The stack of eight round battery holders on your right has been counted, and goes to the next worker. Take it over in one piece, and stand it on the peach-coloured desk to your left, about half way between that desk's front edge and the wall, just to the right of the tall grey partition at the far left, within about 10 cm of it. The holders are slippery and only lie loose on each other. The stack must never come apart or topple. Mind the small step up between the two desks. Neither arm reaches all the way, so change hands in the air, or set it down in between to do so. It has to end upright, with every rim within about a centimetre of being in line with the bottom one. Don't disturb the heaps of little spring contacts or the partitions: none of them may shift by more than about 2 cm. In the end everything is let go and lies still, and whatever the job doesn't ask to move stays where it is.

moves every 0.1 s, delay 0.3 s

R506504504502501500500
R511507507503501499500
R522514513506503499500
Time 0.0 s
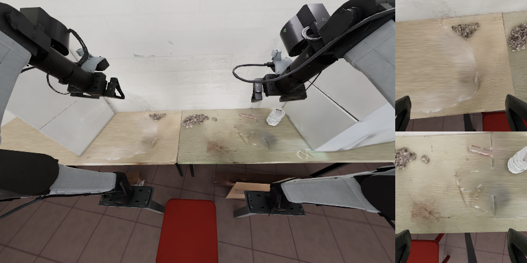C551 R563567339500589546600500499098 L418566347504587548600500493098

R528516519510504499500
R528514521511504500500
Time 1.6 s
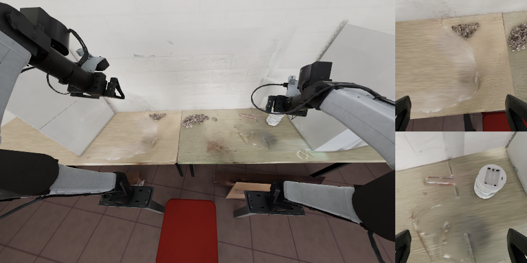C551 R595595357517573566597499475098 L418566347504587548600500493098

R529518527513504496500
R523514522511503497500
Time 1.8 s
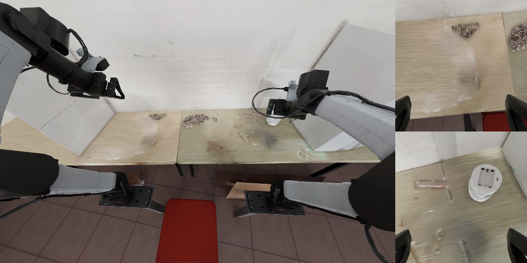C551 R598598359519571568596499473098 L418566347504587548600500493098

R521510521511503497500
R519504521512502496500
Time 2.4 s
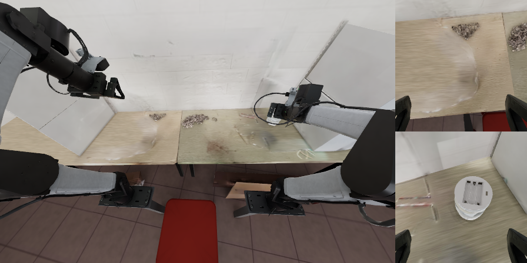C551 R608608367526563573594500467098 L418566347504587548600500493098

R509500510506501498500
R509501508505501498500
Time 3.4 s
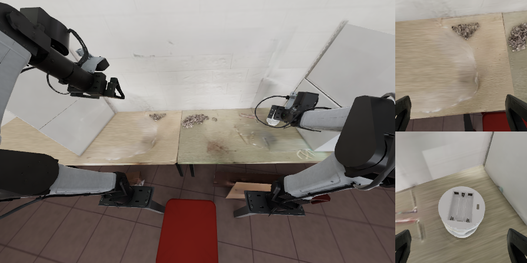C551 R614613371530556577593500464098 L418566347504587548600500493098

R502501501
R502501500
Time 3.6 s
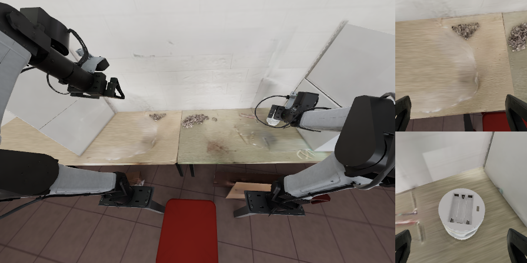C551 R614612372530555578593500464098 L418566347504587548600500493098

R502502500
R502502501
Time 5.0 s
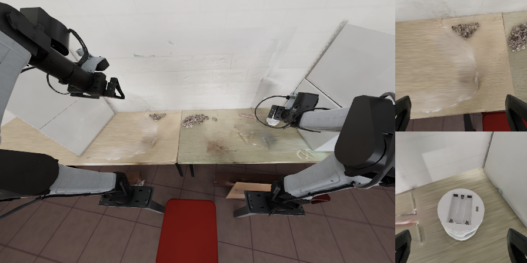C551 R614613372531555578593500463098 L418566347504587548600500493098

hold
R501504503501499499500
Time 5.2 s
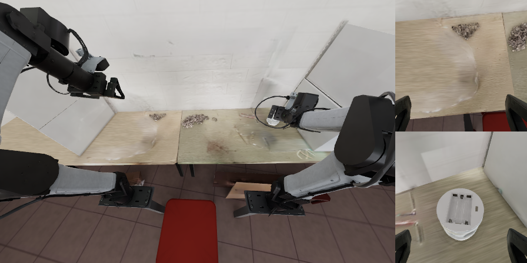C551 R614613372531555578593500463098 L418566347504587548600500493098

R502510505502499499500
R504522510505499498500
R505531514507499497500
R507535518509499496500
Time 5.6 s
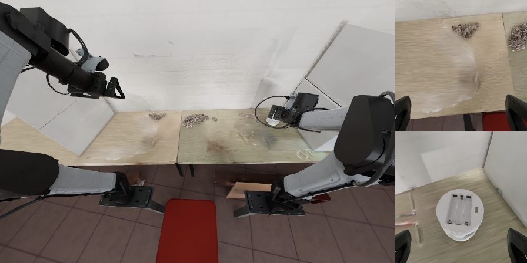C551 R615614372531554578593500463098 L418566347504587548600500493098

R508530521512500495500
R507511519513500495500
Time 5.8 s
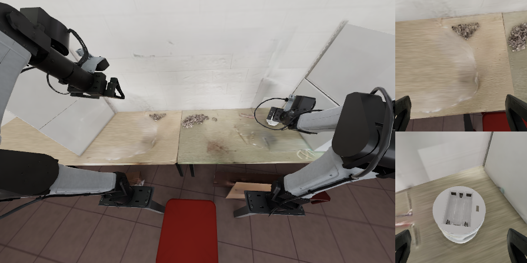C551 R615621373531554578593500463098 L418566347504587548600500493098

R507508519514500494500
R507510519514500494500
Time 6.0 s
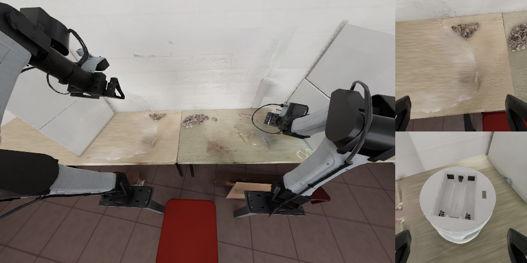C551 R616631375531554579593500463098 L418566347504587548600500493098

R505510514511500495500
R504509511508499497500
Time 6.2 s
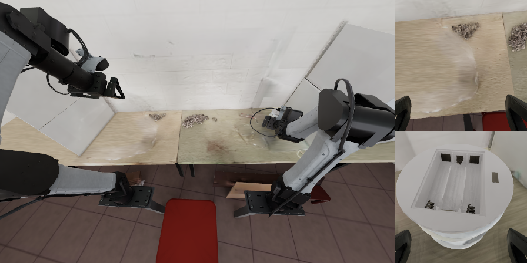C551 R617634377532549581593500463098 L418566347504587548600500493098

R504500512509499496500
R504504510507500497500
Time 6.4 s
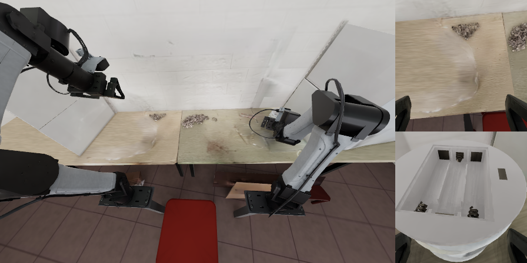C551 R618641378532547582593500463098 L418566347504587548600500493098

R503508509505500497500
R501508505502500499484
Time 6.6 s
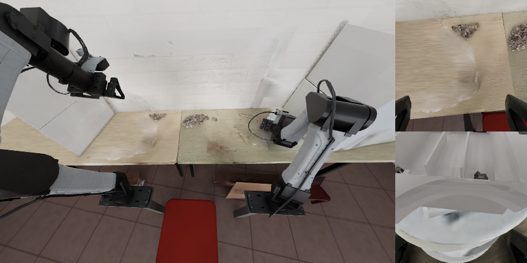C551 R618641379533543584593500463098 L418566347504587548600500493098

R500508502500500500484
R499507500498500500483
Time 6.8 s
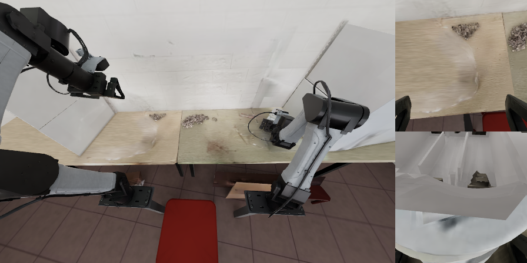C551 R619641381534539586593500463098 L418566347504587548600500493098

R499505500498500500492
R499504500498500500490
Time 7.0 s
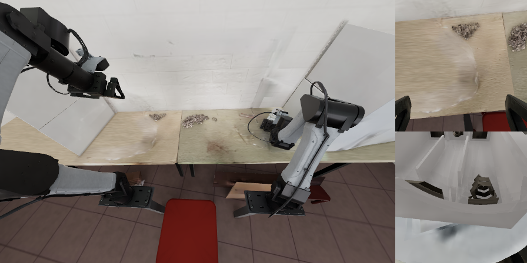C551 R619641382534537587593500463083 L418566347504587548600500493098

R499502500499499500494
R499501501499499500492
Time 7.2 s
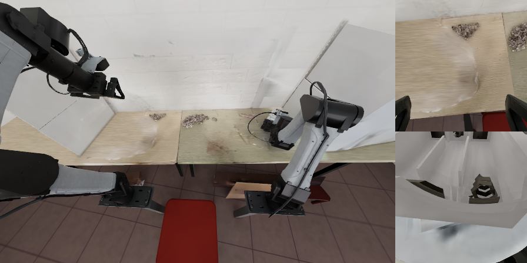C551 R619641382534536587593500464075 L418566347504587548600500493098

R499501501499499500495
R500501500499500500483
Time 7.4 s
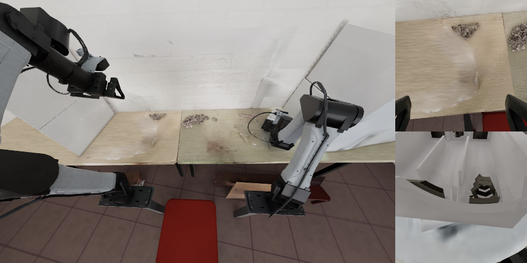C551 R619641382534536587593500464070 L418566347504587548600500493098

R500501500499500500484
R500501500499500500485
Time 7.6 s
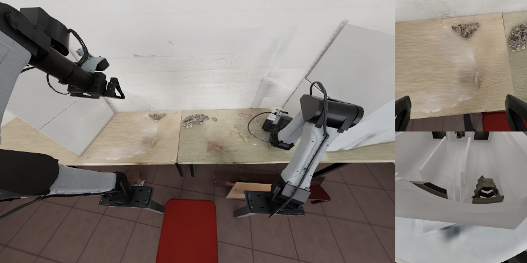C551 R619641382534536587593500464066 L418566347504587548600500493098

R500501500499500500485
R500501500499500500485
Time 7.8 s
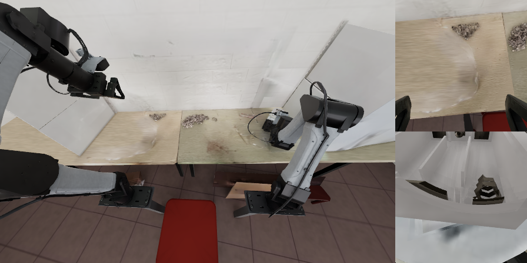C551 R619641382534536587593500464066 L418566347504587548600500493098

R500495500
R500489500
R500477500500500499490
R500464501
R500460502503500498490
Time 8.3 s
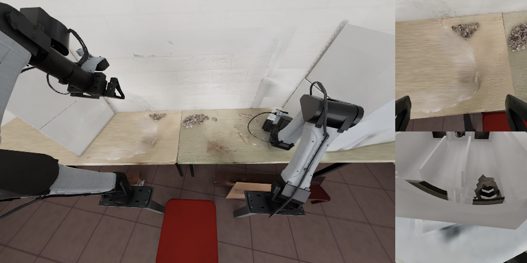C551 R619641382534537587593500464066 L418566347504587548600500493098

R500462503504500498490
R499476501503500499490
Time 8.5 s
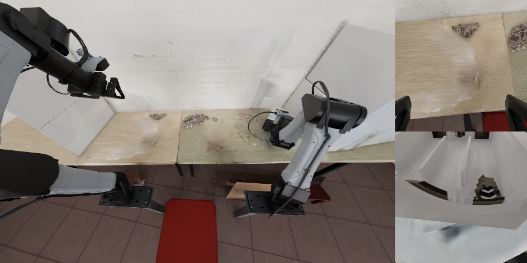C551 R619639381533539586593500464066 L418566347504587548600500493098

R499488500
R499491501
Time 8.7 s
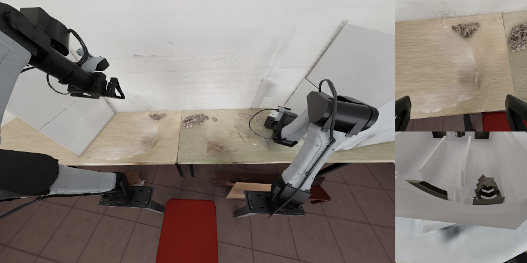C551 R619632382534536587593500464066 L418566347504587548600500493098

R499489501503499499490
R499487502504500498490
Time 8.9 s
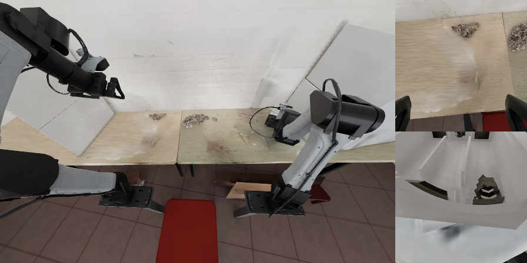C551 R619632382534538586593500464066 L418566347504587548600500493098

R500486502504500498490
R500485503504500498490
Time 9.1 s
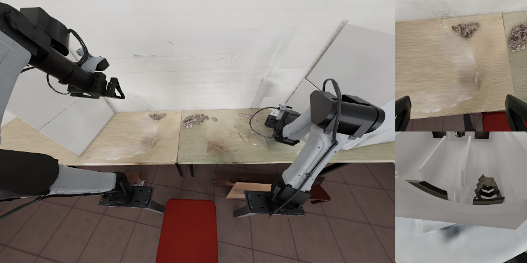C551 R619633381534539586593500464066 L418566347504587548600500493098

R500485503504499498490
R500485503504499498490
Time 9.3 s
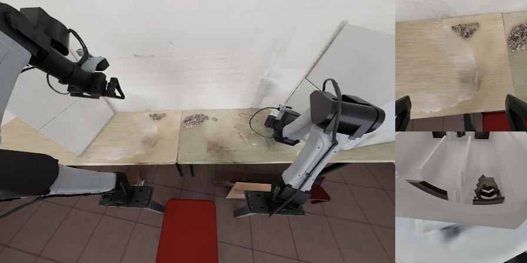C551 R619633381533539586593500464066 L418566347504587548600500493098

R500485503504500498490
R500485503504500498490
R500485503504500498490
R500485503504500498490
R500485503504500498490
R500485503504500498490
R500485503504500498490
R500485503504500498490
R500485503504500498490
R500488503504500499490
R500493502
R500497501
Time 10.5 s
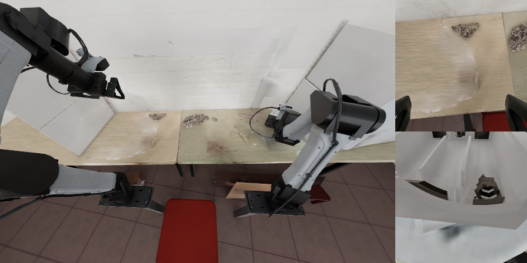C551 R619631381534537586593500464065 L418566347504587548600500493098

R500498501
R501498501
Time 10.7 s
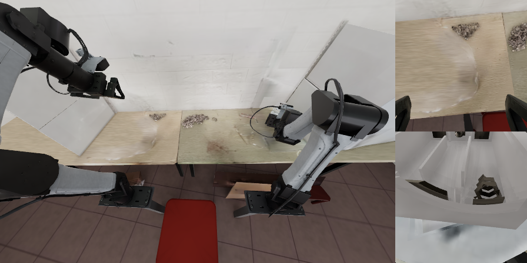C551 R619630382534536587593500464065 L418566347504587548600500493098

R501498500
R500498501
R493498499501498500490
R487497498501496500490
R474497495501493500490
R462495494502489499490
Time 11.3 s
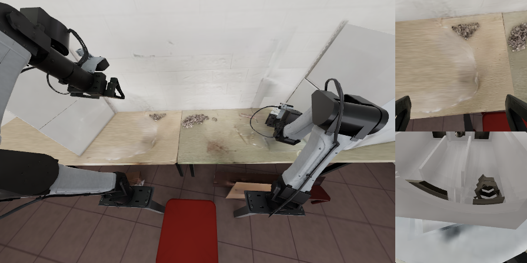C551 R619630381534536587593500464065 L418566347504587548600500493098

R463495497502490499490
R461495497503488499490
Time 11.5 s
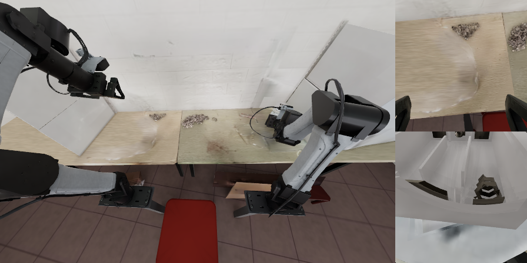C551 R617630380533538587593500464065 L418566347504587548600500493098

R461494496503488500490
R455494493503487500490
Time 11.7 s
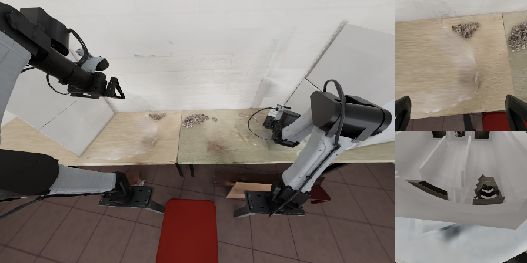C551 R610631378528538588595499470065 L418566347504587548600500493098

R464494497503489500490
R463493497503489500490
